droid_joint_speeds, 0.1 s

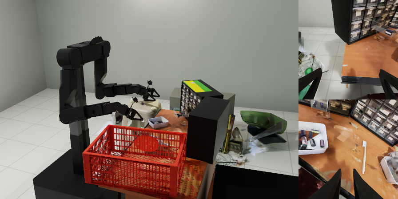R joints -7 17 11 -101 -2 18 39, 474 -167 102, 83 27 -48, 46 -83 32, 20. L joints -5 -5 2 106 6 0 -31, 439 233 103, 94 0 -34, 1 -100 2, 99. Camera 1076 -1668 822, -32 88 -34, 94 34 0

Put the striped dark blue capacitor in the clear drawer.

[-0.35, 0.14, 0.29, 0.18, 0.02, 0.42, 0.17, 0.80, 0.00, 0.00, 0.00, 0.00, 0.00, 0.00, 0.00, 0.01]
